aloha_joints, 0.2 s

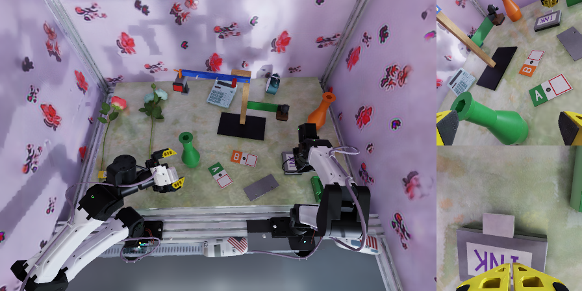R joints -4 70 41 -45 9 83, 236 -351 66, 25 -19 -95, -97 -5 -25, 0. L joints -41 26 35 -31 16 42, 151 121 240, 51 -78 -37, -80 -27 -54, 79. Camera -188 -22 942, 51 1 -86, -2 -100 -2
[-0.722, 0.454, 0.617, -0.547, 0.271, 0.724, 0.85, -0.068, 1.221, 0.714, -0.788, 0.163, 1.442, 0.00]

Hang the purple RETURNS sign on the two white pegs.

[-0.722, 0.454, 0.617, -0.547, 0.271, 0.724, 0.86, -0.068, 1.206, 0.730, -0.783, 0.140, 1.440, 0.00]
